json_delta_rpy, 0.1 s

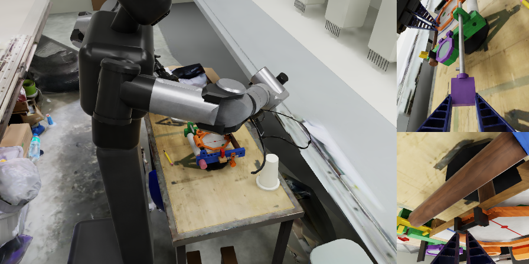R 318 15 114, -41 30 -86, -59 -81 0, 9. L 173 230 121, 49 -80 -36, -72 -13 -69, 28. Camera 113 -981 905, 9 78 -62, 99 -12 0

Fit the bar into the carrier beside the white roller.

{"right": {"grip": 0.00}, "left": {"position": {"x": 0.4, "y": -2.2, "z": 0.0}, "grip": 0.00}}
